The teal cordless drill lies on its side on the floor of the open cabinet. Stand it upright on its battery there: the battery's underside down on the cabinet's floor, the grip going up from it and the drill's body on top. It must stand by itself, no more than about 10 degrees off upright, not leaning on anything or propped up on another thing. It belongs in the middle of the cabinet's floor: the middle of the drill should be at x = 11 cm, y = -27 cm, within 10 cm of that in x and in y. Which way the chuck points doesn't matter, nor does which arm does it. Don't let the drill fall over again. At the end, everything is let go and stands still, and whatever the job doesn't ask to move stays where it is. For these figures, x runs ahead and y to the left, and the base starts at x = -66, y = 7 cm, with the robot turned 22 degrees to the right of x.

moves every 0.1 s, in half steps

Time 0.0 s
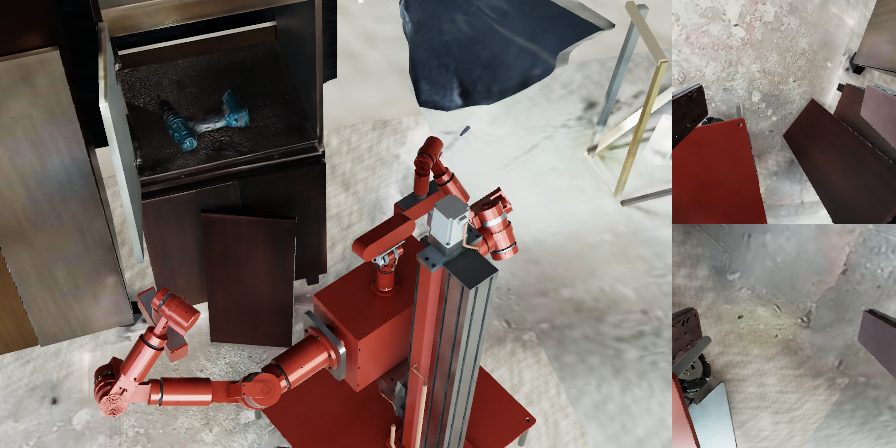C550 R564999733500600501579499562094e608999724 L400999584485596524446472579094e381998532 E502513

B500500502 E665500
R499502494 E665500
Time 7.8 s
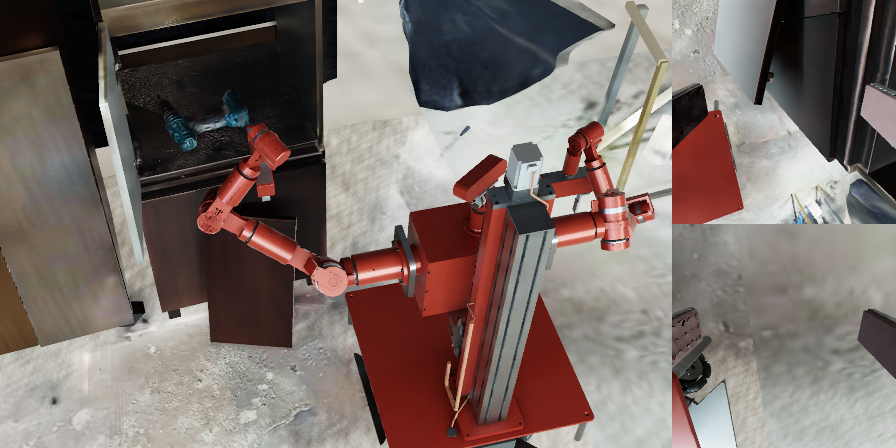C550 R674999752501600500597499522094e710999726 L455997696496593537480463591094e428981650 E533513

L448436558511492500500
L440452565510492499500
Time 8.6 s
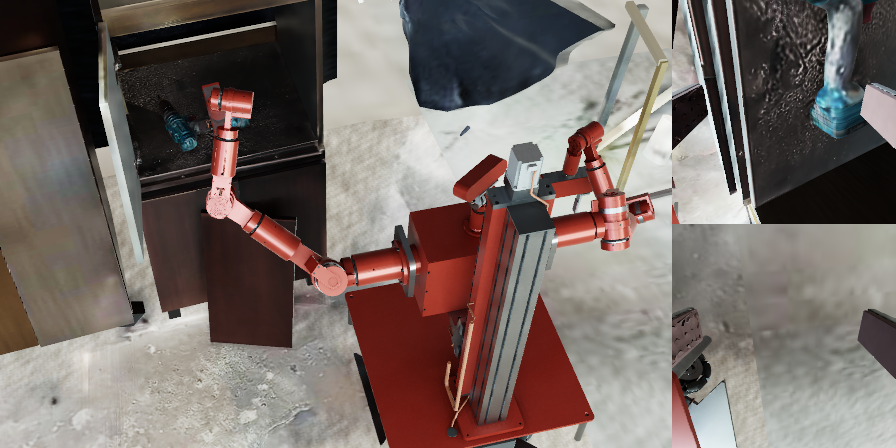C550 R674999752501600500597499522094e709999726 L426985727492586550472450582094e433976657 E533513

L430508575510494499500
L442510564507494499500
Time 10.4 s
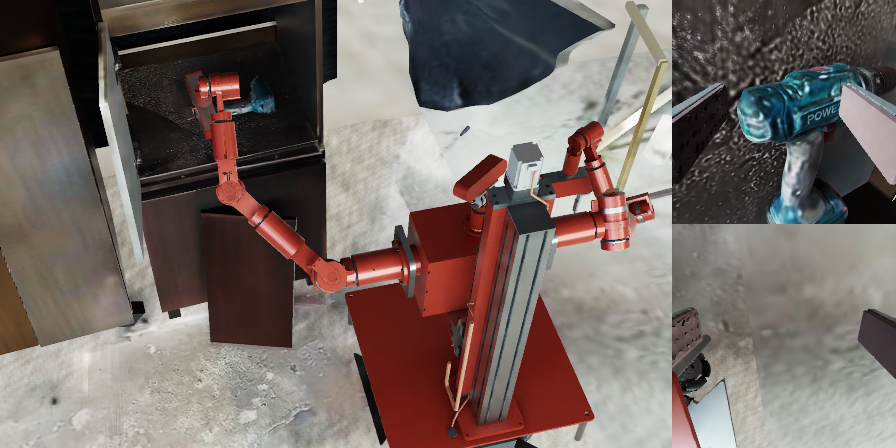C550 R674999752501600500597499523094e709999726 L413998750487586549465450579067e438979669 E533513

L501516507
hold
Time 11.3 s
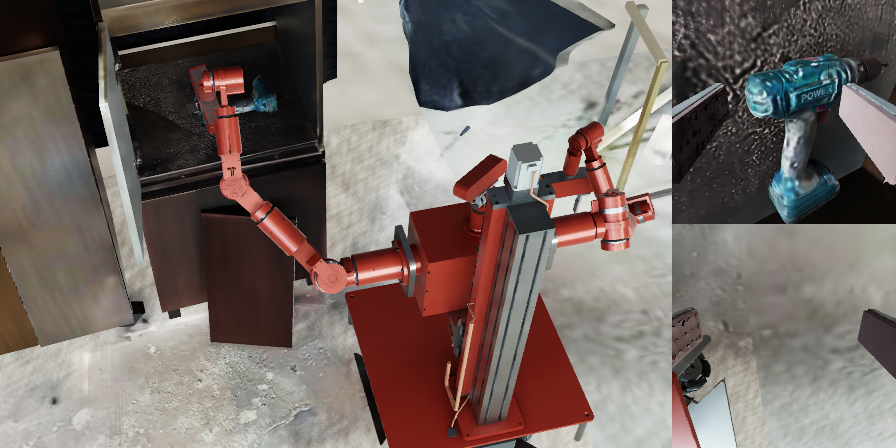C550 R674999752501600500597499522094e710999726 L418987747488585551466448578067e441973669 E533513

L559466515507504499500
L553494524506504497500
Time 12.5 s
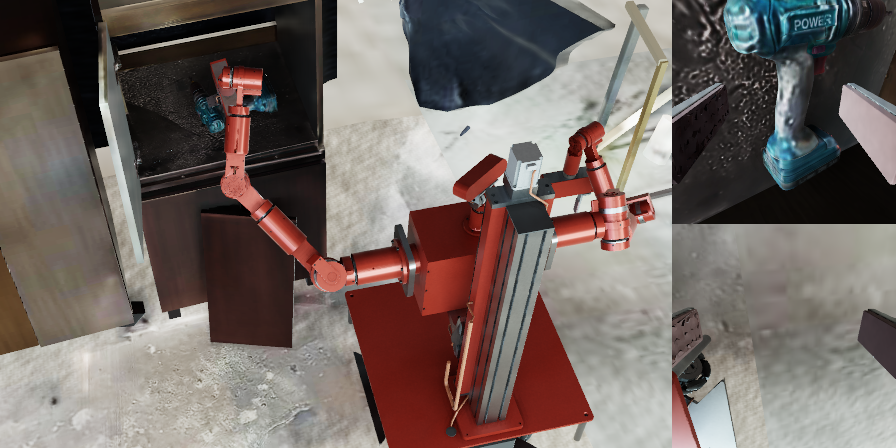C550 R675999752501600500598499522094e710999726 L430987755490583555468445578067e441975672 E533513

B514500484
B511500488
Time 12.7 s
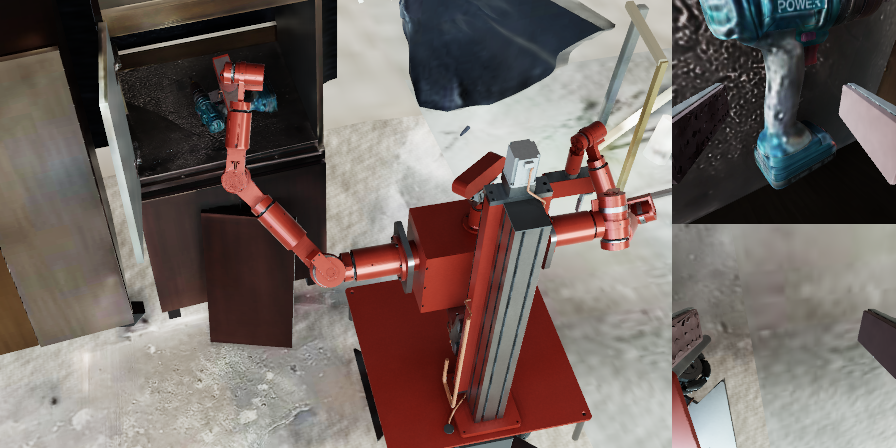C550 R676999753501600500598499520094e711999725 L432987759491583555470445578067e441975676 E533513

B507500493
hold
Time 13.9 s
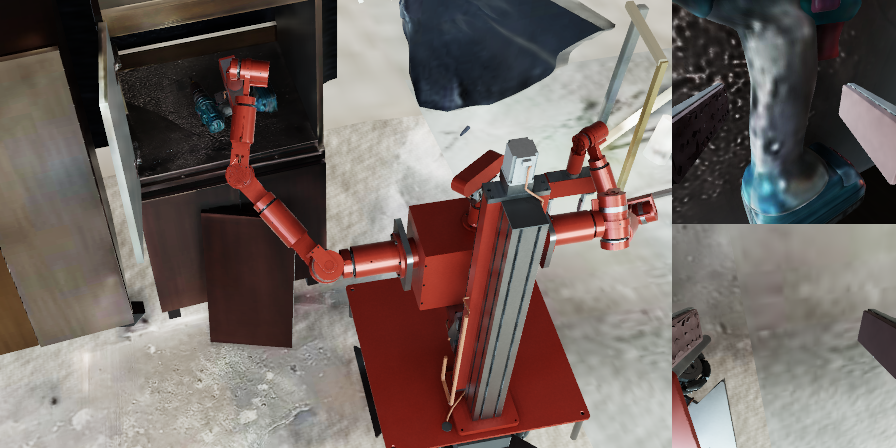C550 R677999753501600500598499519094e711999725 L433999770491587548471451582067e442981684 E533513

L496532516
L497522511
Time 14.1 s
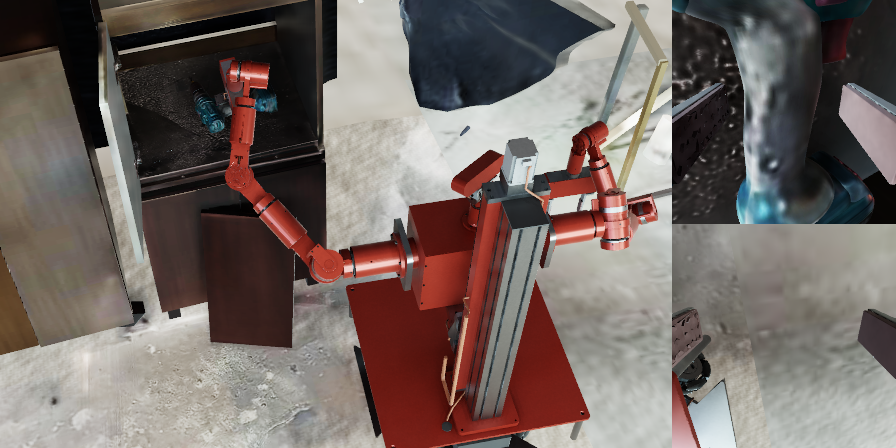C550 R677999753501600500598499519094e711999725 L432999772491587548471451582067e442982685 E533513

L500510506500500500460
L500502500500500500460
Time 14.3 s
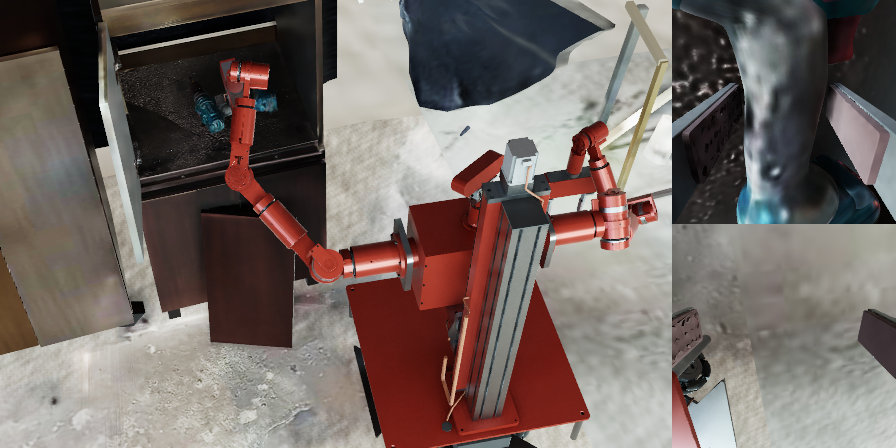C550 R677999753501600500598499519094e711999725 L432999772491587548471452583048e441983685 E533513

L500500500500500500460
L499500501500500500460
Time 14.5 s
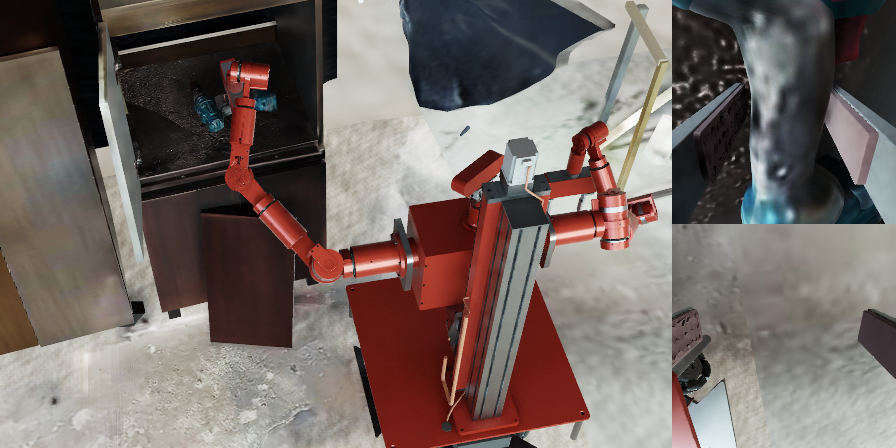C550 R677999753501600500598499519094e711999725 L432999772491587547471452583045e441983685 E533513

L500500500500500500460
L500500500500500500460
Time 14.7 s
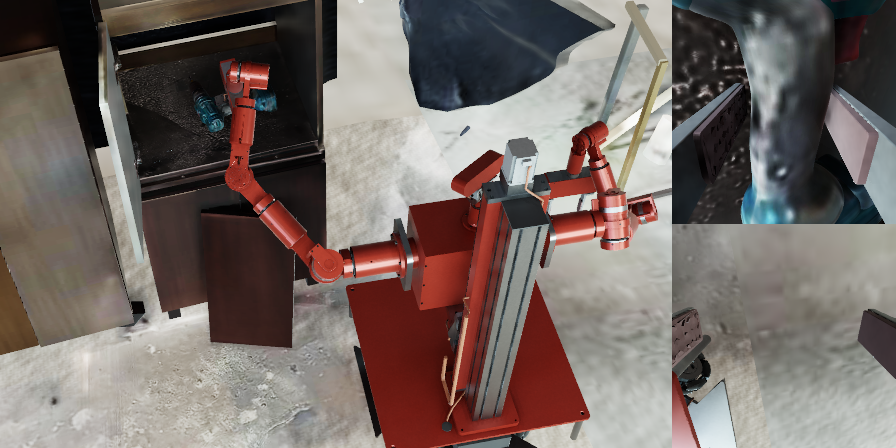C550 R677999753501600500598499519094e711999725 L432999772491588547471452583045e441983685 E533513

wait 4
L500488500
L500476500
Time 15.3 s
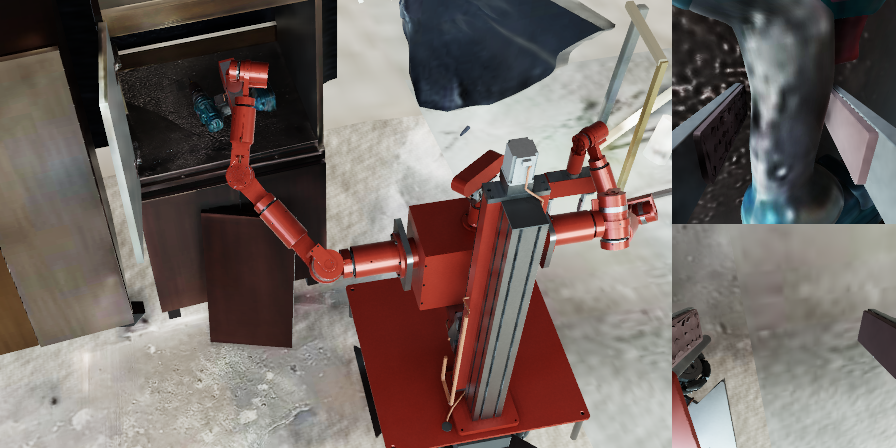C550 R677999753501600500598499519094e711999725 L432999771491588546470453583045e443982686 E533513

L496464499496504513490
L494454497492510526490
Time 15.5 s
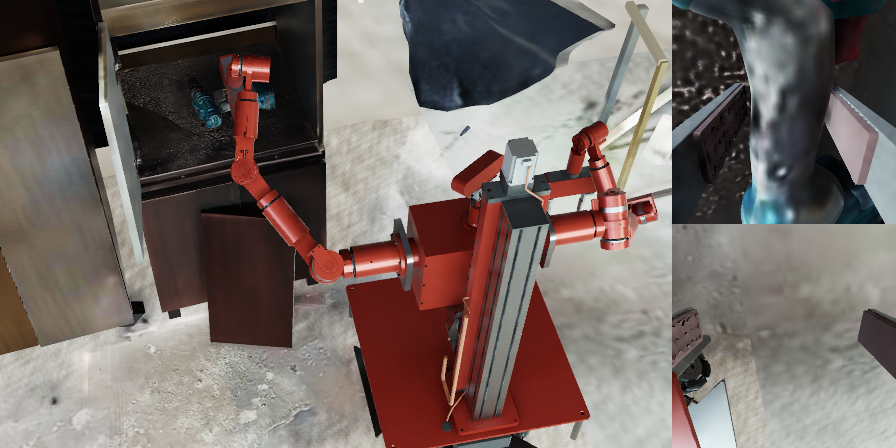C550 R677999753501600500598499519094e711999725 L431999771488588545473453584045e445979687 E533513

L486446492489514534490
L477442486489514540490
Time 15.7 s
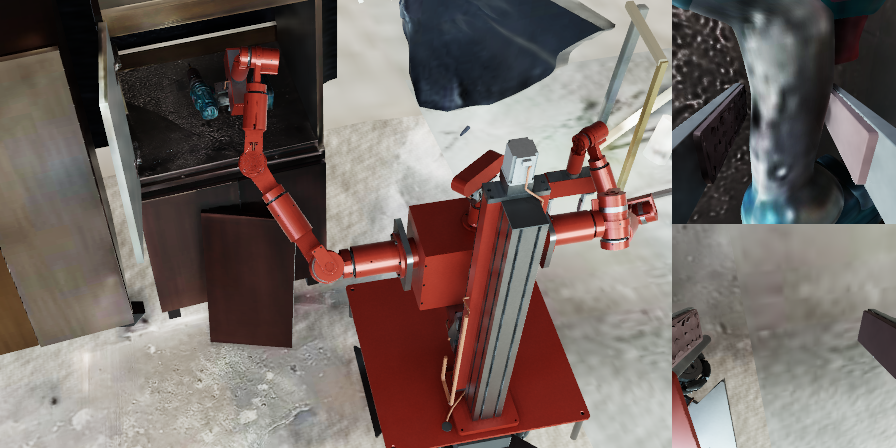C550 R677999753501600500598499519094e711999725 L430998770479588542485455588045e451974689 E533513

L469444481491512541490
L466448478492514543490
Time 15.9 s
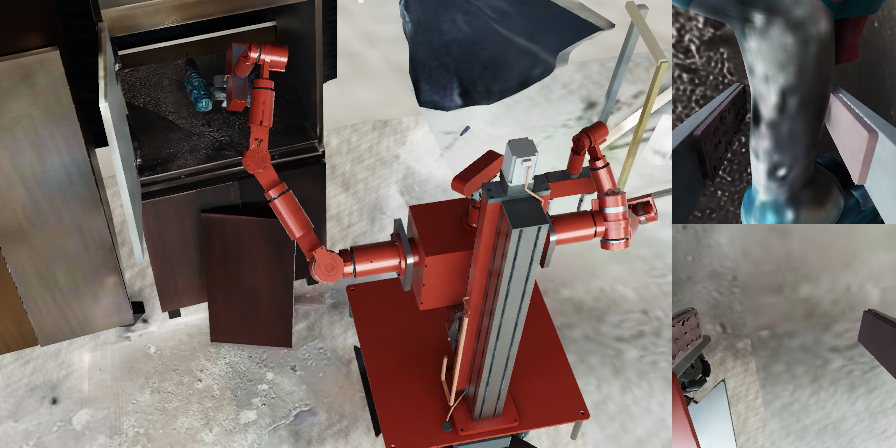C550 R677999753501600500598499519094e712999725 L425991768465585540500457590045e454971689 E533513

L462454476492514543490
L457458475492512543490
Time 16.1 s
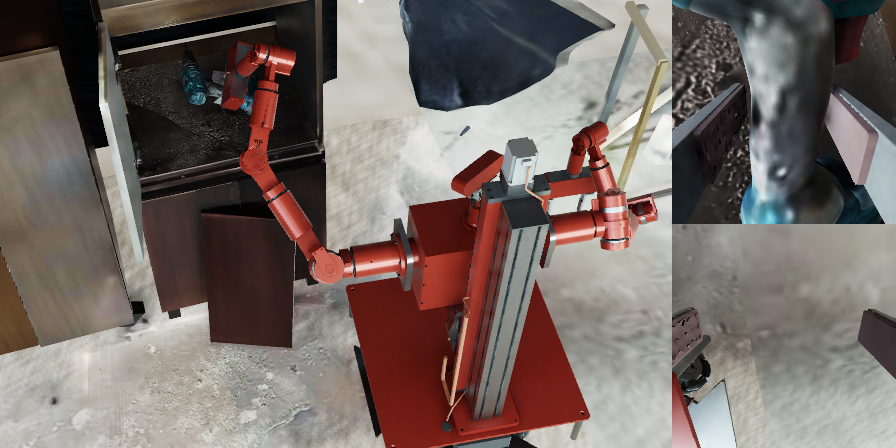C550 R677999753501600500598499519094e712999725 L421986765454580539512462592045e452970686 E533513

L460464475493510544490
L462468476496512544490
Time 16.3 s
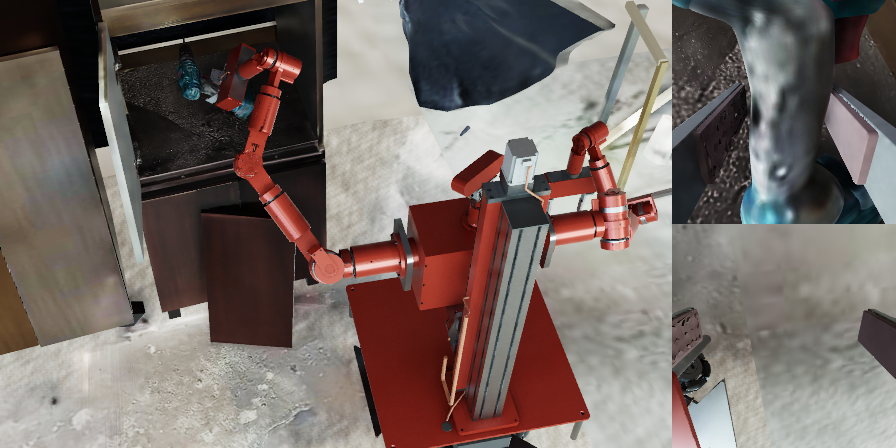C550 R677999753501600500598499519094e712999725 L417983762443572540522467592045e448971683 E533513

L464470479499512544490
L466474481499510544490
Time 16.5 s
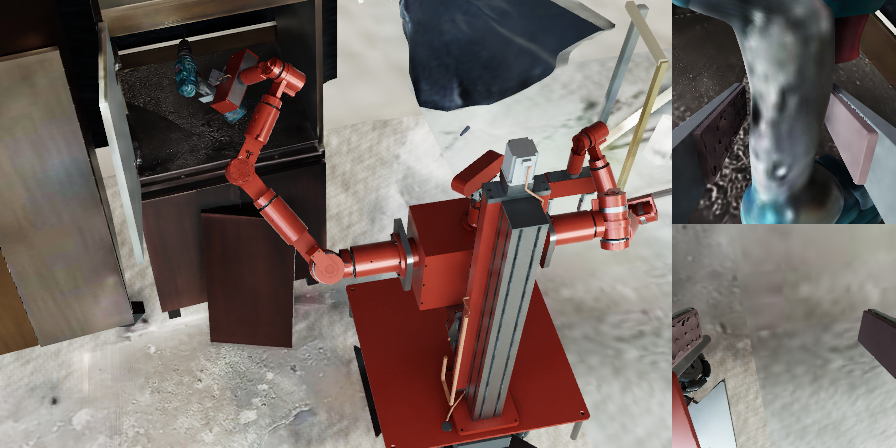C550 R677999753501600500598499519094e712999725 L413980760434562542532473591045e443973680 E533513

L472478483499510544490
L474482486502510544490
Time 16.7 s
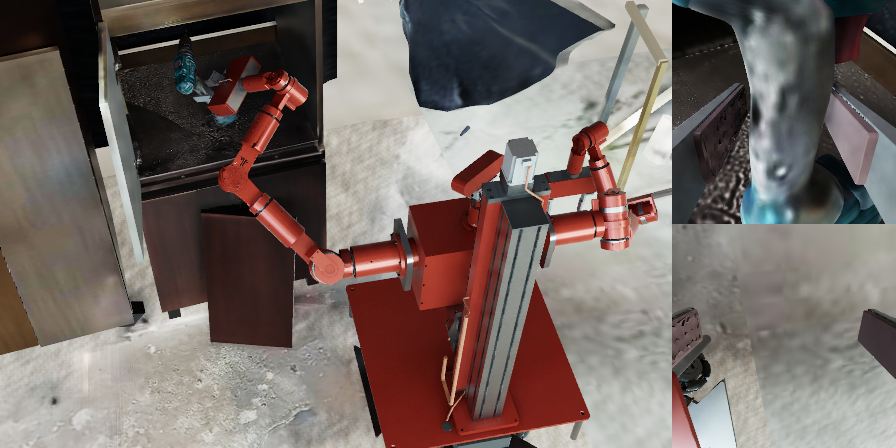C550 R677999753501600500598499519094e712999725 L410978758426550545540479589045e439976677 E533513

L480486489502510544490
L484490490502508544490
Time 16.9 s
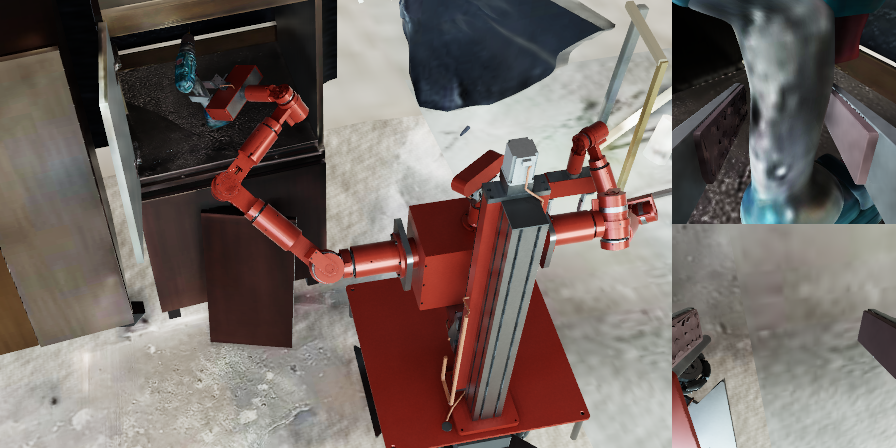C550 R677999753501600500598499519094e712999725 L408977757420538548546487588045e435979673 E533513

L489492494503508545490
L491494497506508545490
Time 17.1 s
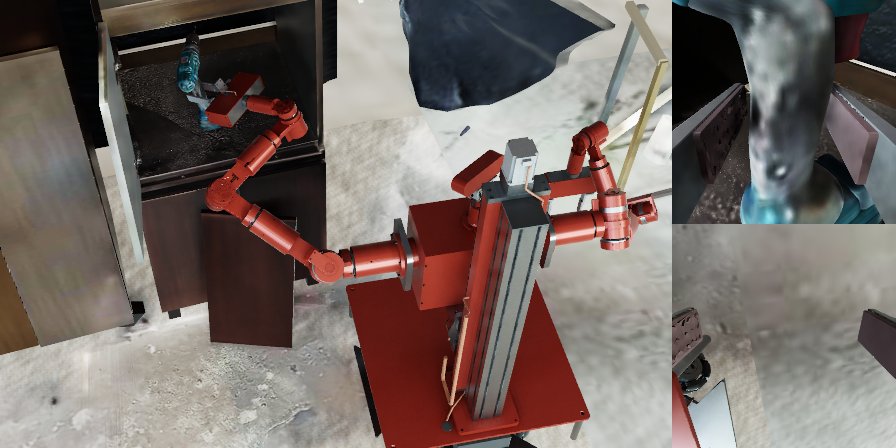C550 R677999753501600500598499519094e712999725 L407977757417523551551495586045e431984671 E533513

L496498499506506540490
L497500497505504532490
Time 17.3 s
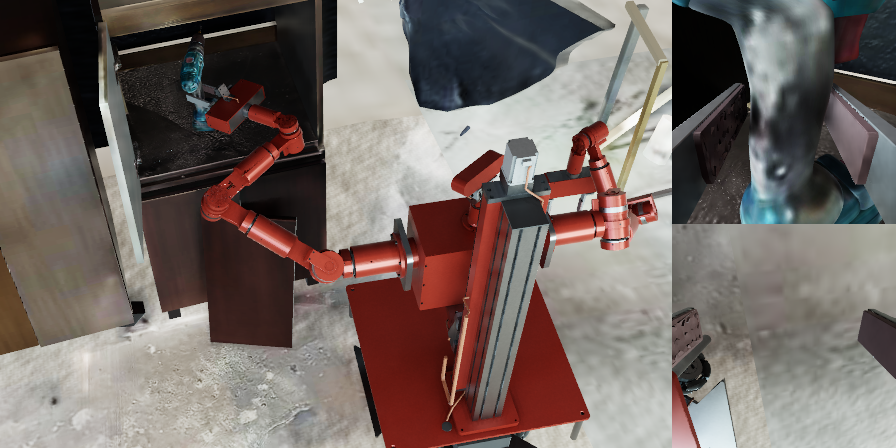C550 R677999753501600500598499519094e712999725 L407977757416510553553501585045e429988669 E533513

L499500499505502524490
L499498499504500518490
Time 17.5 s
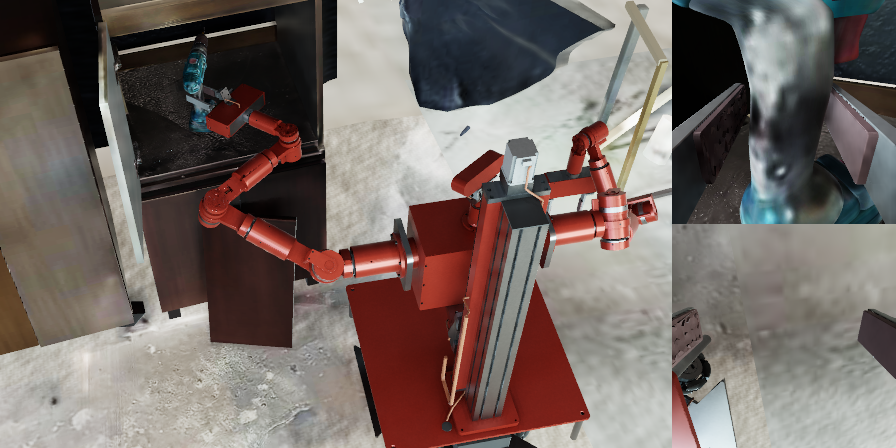C550 R677999753501600500598499519094e712999725 L406978757416503554554505584045e427990668 E533513

L499496499503500508490
L499496499
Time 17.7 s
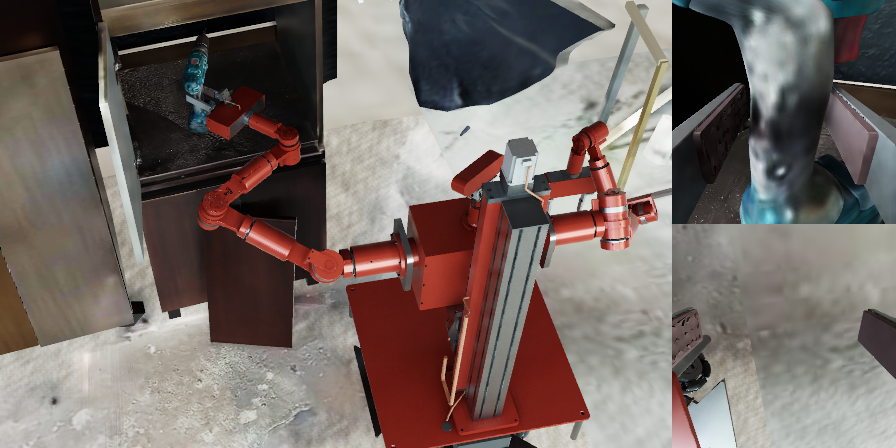C550 R677999753501600500598499519094e712999725 L406978757416501554554507584045e427991668 E533513

L501494499e499510501
L501494499
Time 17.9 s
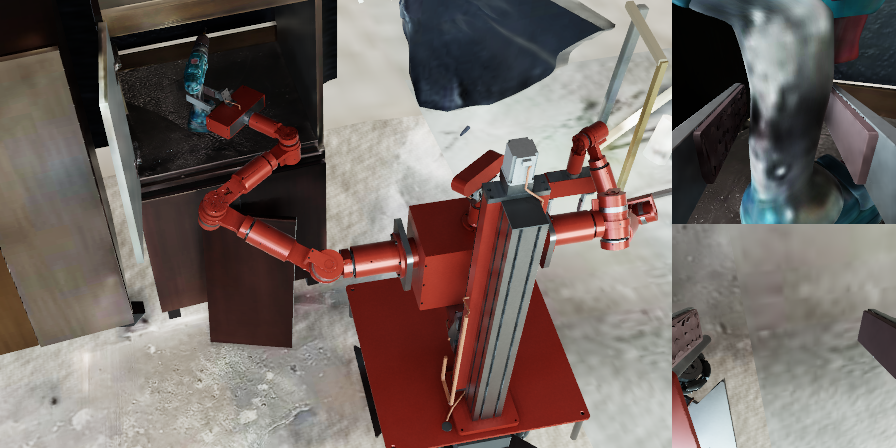C550 R677999753501600500598499519094e712999725 L406978757416501554554506584045e427992668 E533513

L500496500
L499496499
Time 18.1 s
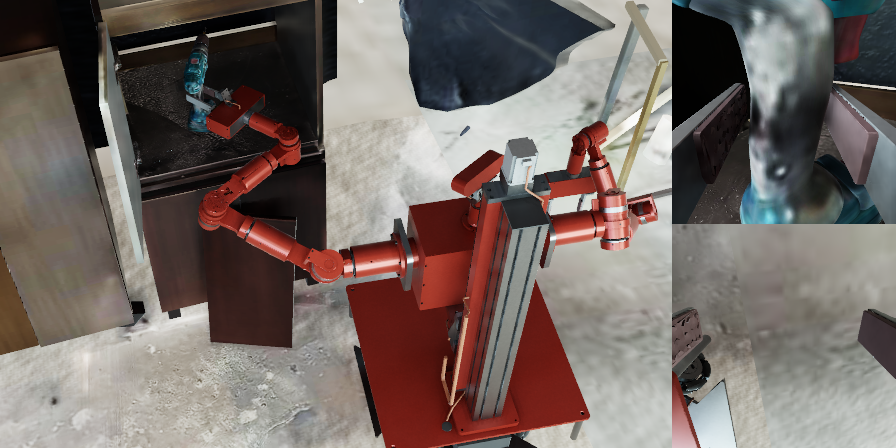C550 R677999753501600500598499519094e712999725 L406978757416501554554506584045e427992668 E533513

hold
hold
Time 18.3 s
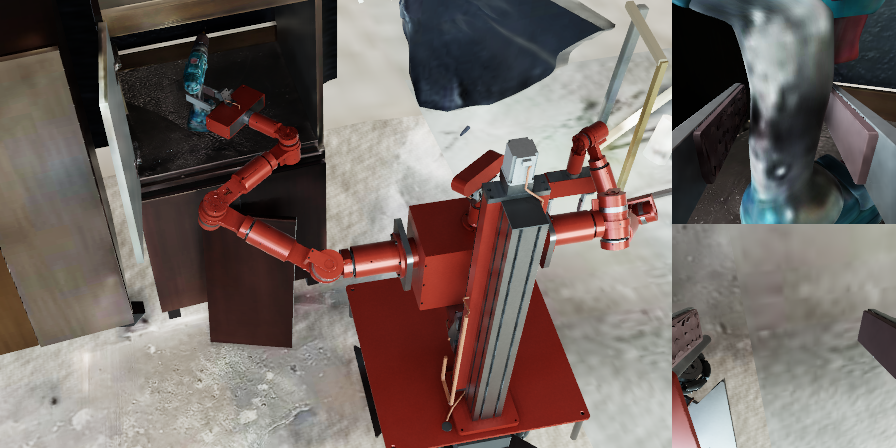C550 R677999753501600500598499519094e712999725 L406977757416501554554506584045e427992668 E533513

hold
hold
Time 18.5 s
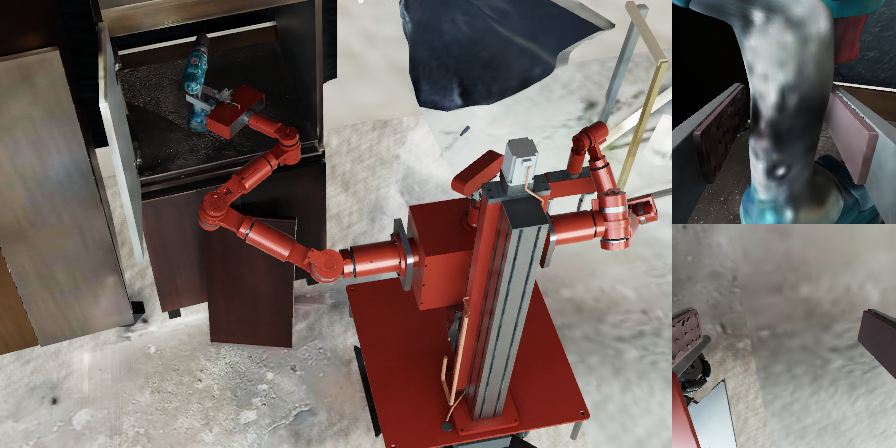C550 R677999753501600500598499519094e712999725 L406977757416501554554506584045e427992668 E533513

hold
L500516500
L500530500
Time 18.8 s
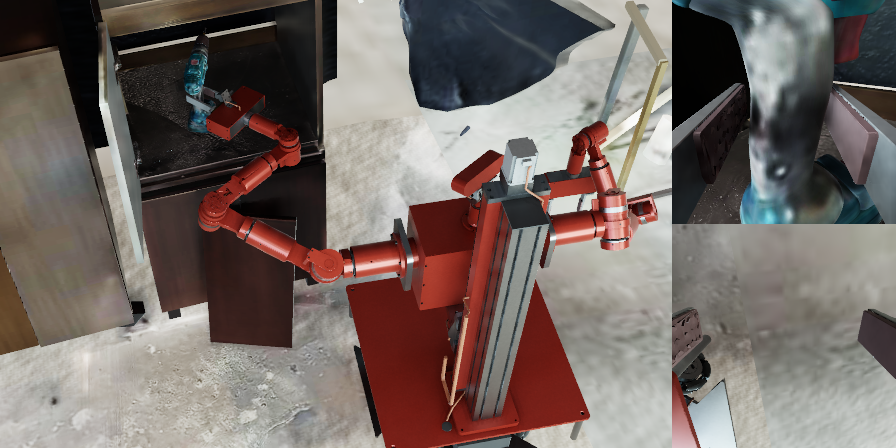C550 R677999753501600500598499519094e712999725 L406979757416500554554506584045e427993668 E533513

L500528500
L500520500499500499490
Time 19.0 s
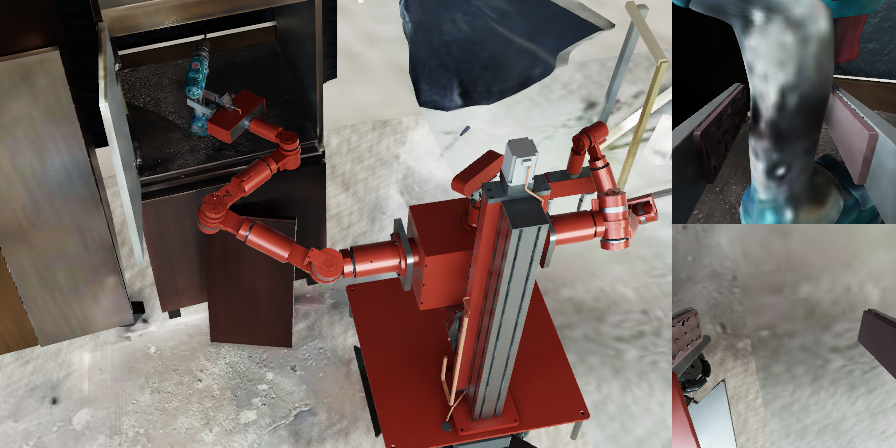C550 R677999753501600500598499519094e712999725 L407982757416501554554506584045e426994668 E533513

L500516500496500499490
L500514500e499518504
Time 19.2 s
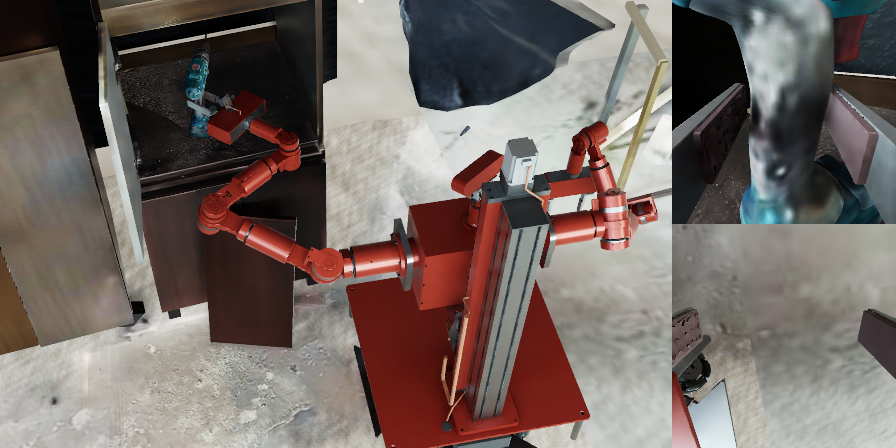C550 R677999753501600500598499519094e712999725 L407983757416501554554506584045e426995668 E533513

L500510500496500499490e499520507
L500512500
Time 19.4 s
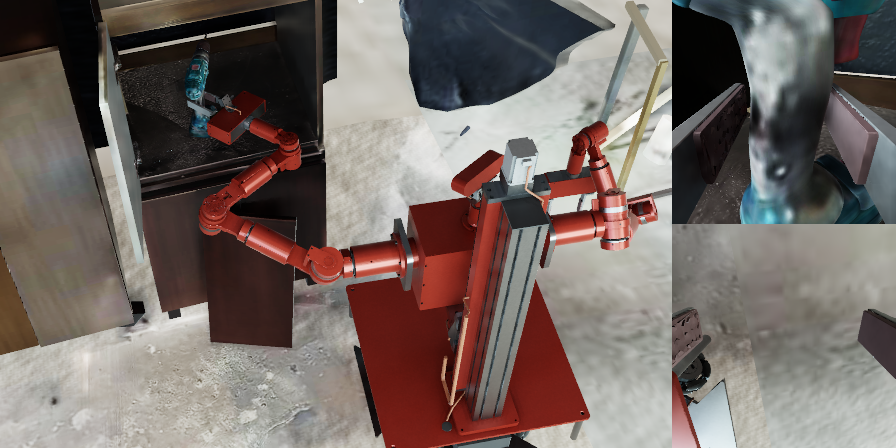C550 R677999753501600500598499519094e712999725 L407983757416502554554506584045e426997669 E533513

L500510500
L499506501
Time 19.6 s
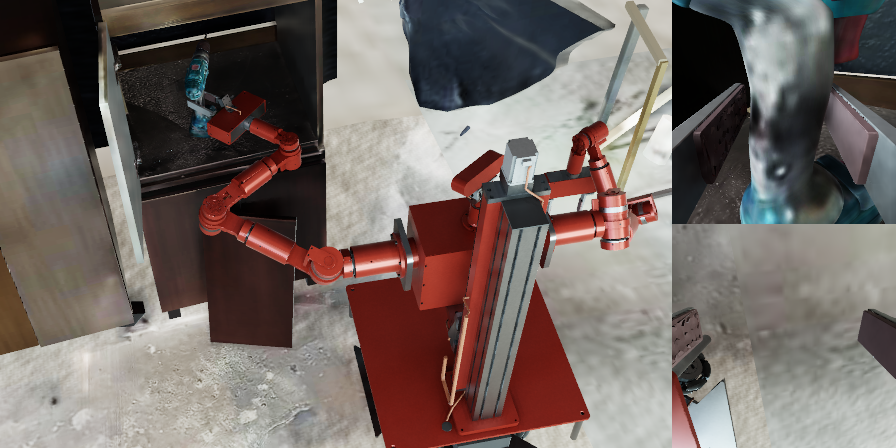C550 R677999753501600500598499519094e712999725 L407983757416502554554506584045e426997669 E533513

L499506501
L500508500
L500506500
hold
L500502500499500499528
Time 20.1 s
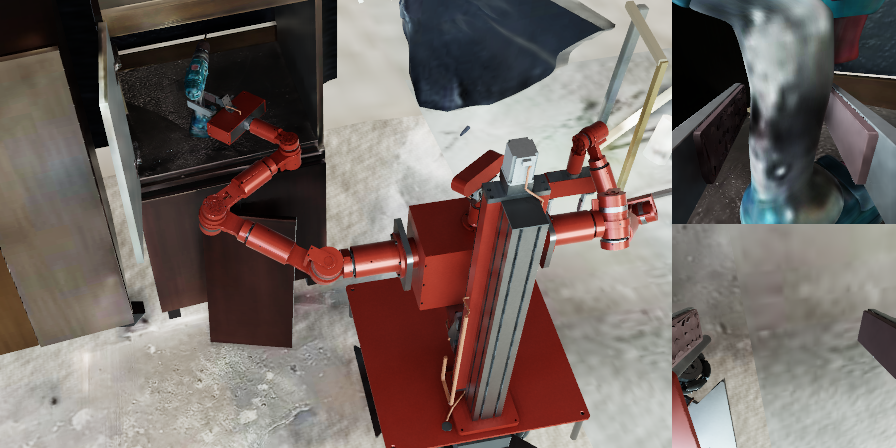C550 R677999753501600500598499519094e711999725 L407983757416502554554506584048e426997669 E533513

L500500500499500499528
L500502500500500500521
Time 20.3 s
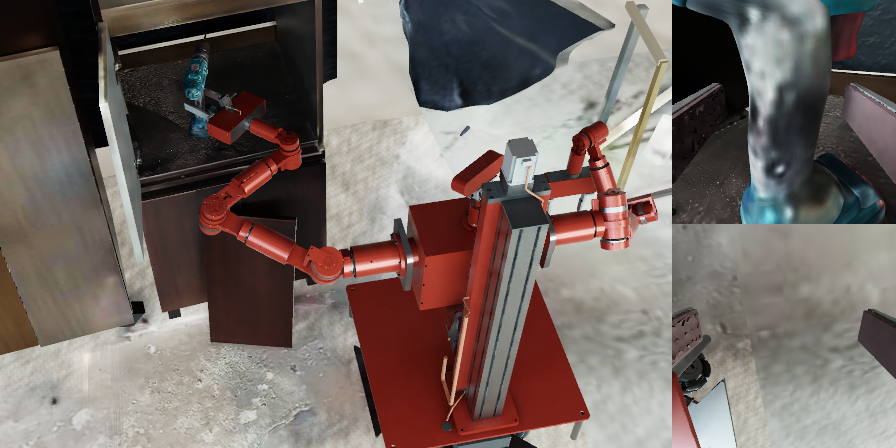C550 R677999753501600500598499519094e712999725 L407983757416502554554506584071e426997669 E533513

hold
hold
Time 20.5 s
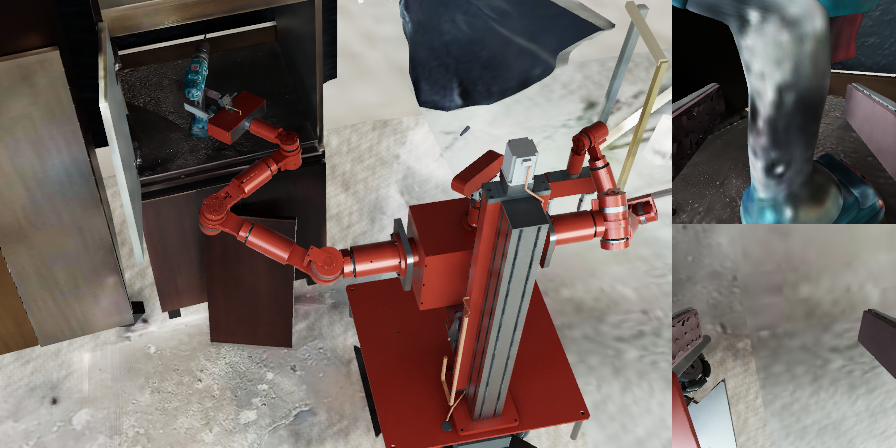C550 R677999753501600500598499519094e712999725 L407983757416502554554506584072e426997669 E533513

hold
hold
L518500487500500500522
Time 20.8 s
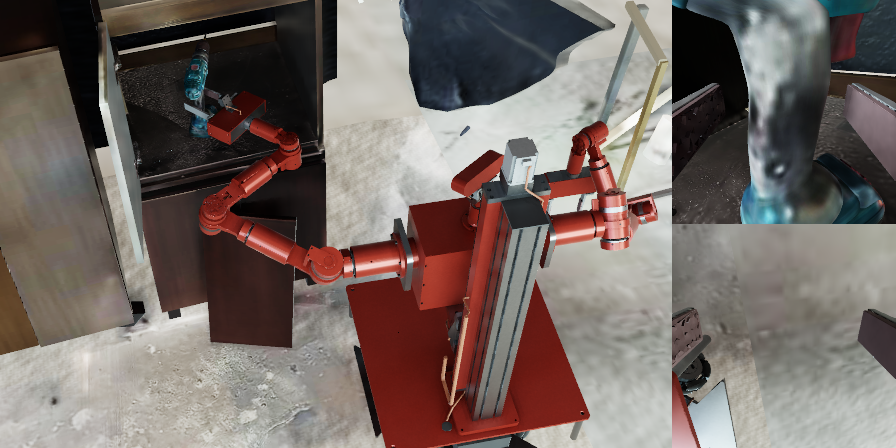C550 R677999753501600500598499519094e712999725 L407983757416502554554506584072e426997669 E533513

L539498474500500500522
L559492463500500500507
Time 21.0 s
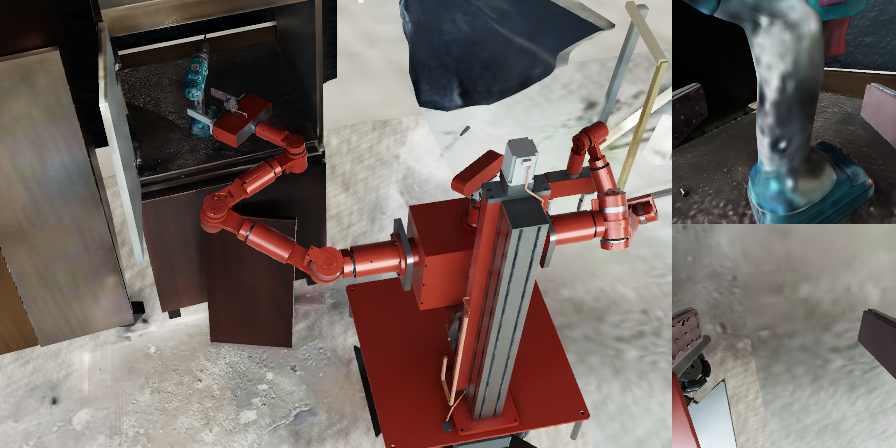C550 R677999753501600500598499519094e711999725 L413983753416502554554507584094e427995671 E533513

L570484454
L556482465e517496531
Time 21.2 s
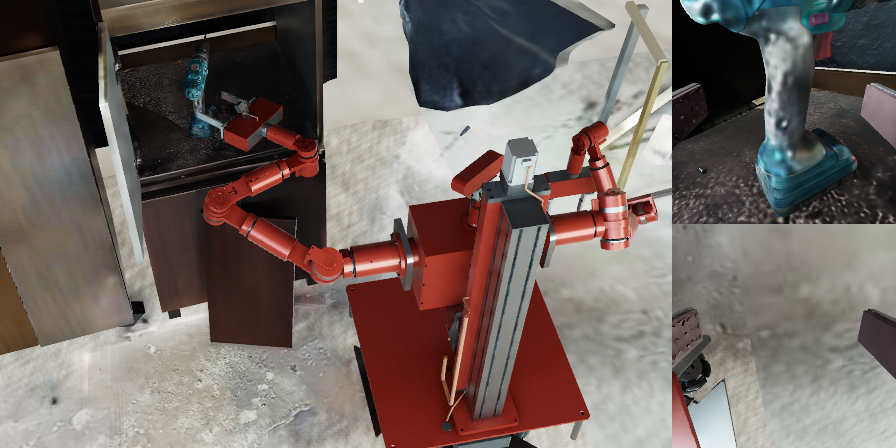C550 R677999753501600500598499519094e711999725 L418981749416502554554507584094e429993673 E533513

L539484477e515510531
L520496488
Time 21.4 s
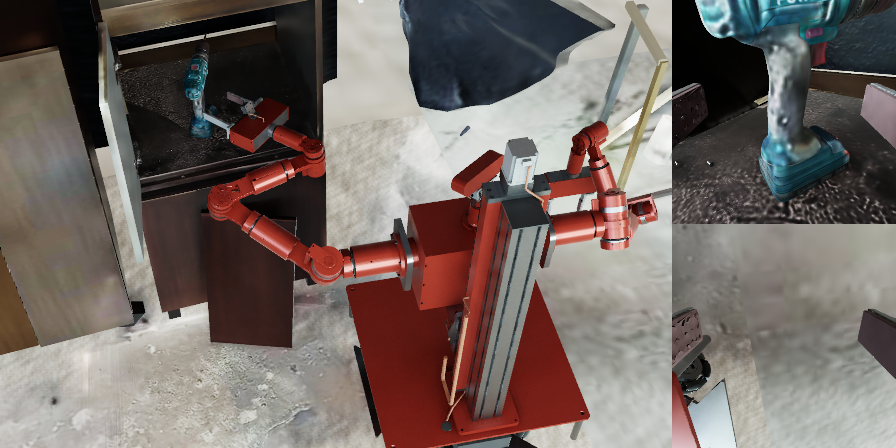C550 R677999753501600500598499519094e711999725 L423979746416503554554506584094e430994676 E533513

L504500499
hold
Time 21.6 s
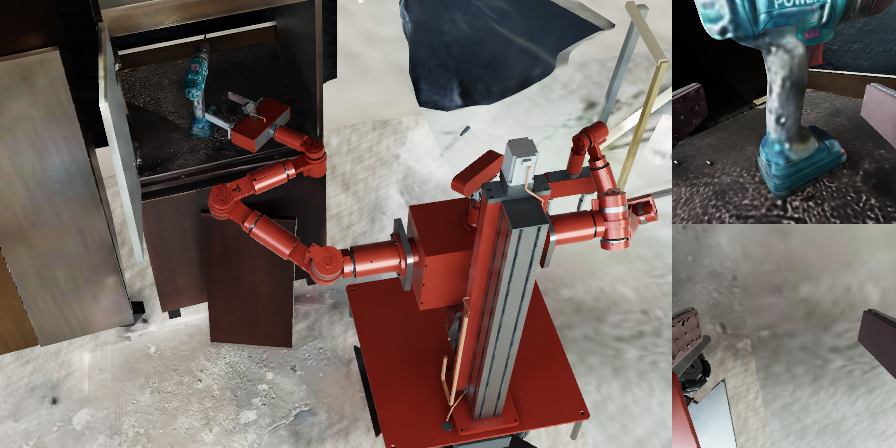C550 R677999753501600500598499519094e712999725 L424979746416502554554506584094e431994677 E533513

hold
hold
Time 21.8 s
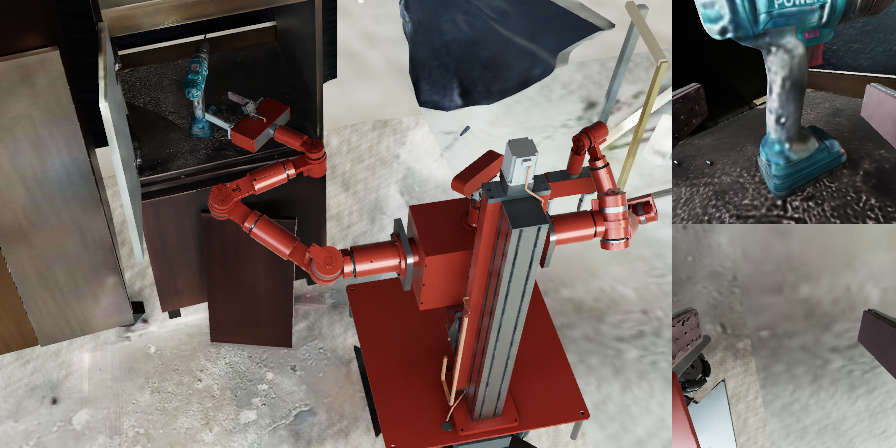C550 R677999753501600500598499519094e712999725 L424979746416502554554506584094e431994677 E533513

hold
hold
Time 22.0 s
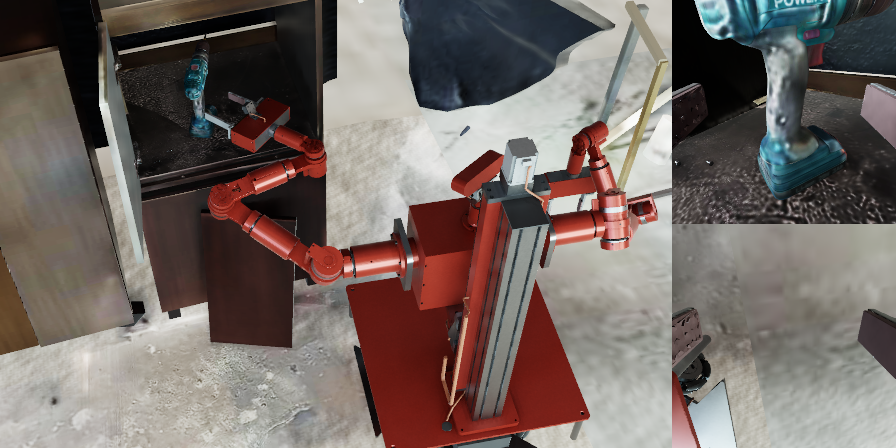C550 R677999753501600500598499519094e712999725 L424979746416502554554506584094e431994677 E533513

hold
hold
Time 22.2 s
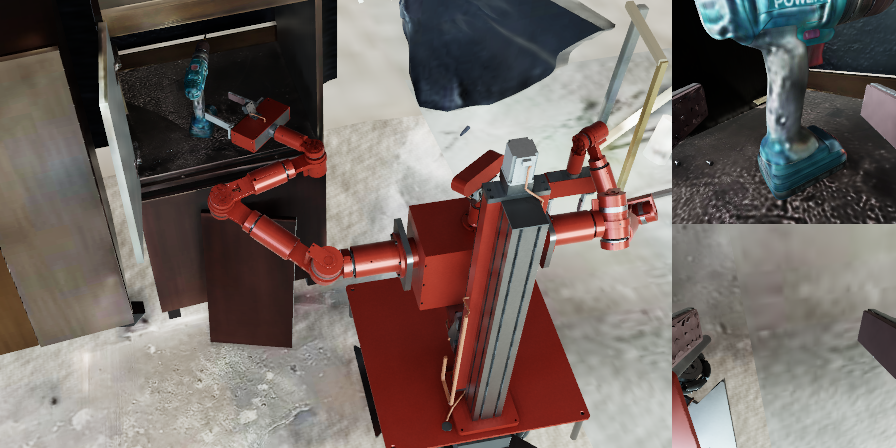C550 R677999753501600500598499519094e712999725 L424979746416502554554506584094e431994677 E533513

hold
hold
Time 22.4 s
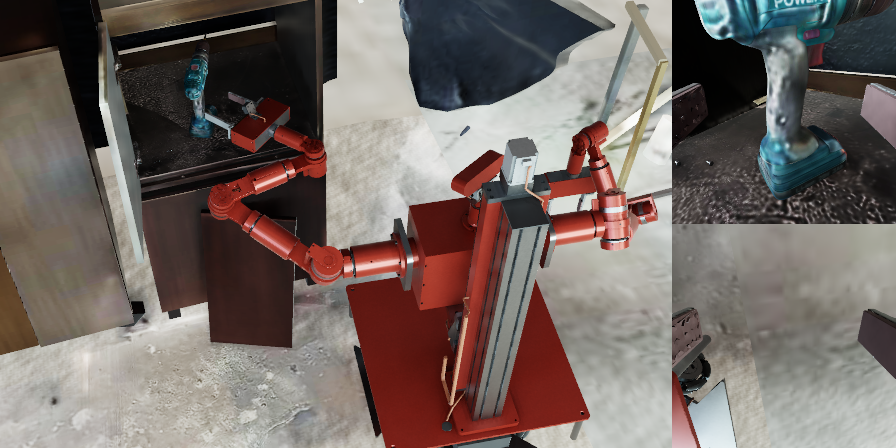C550 R677999753501600500598499519094e712999725 L424979746416502554554506584094e431994677 E533513

hold
hold
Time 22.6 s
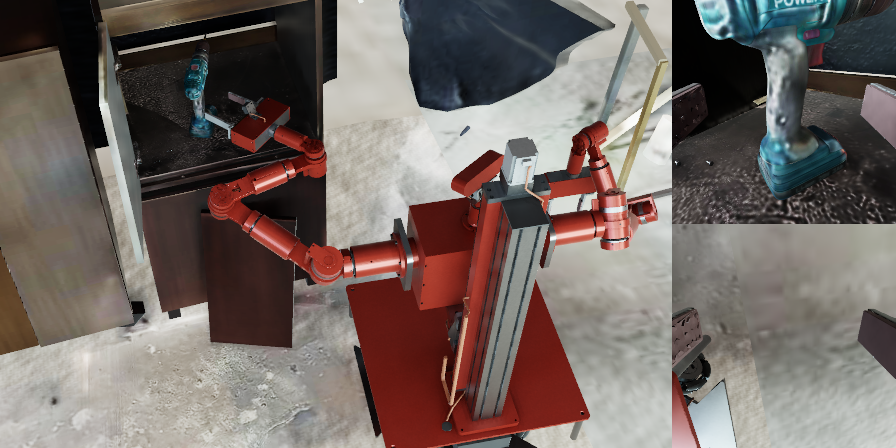C550 R677999753501600500598499519094e712999725 L424979746416502554554506584094e431994677 E533513

done
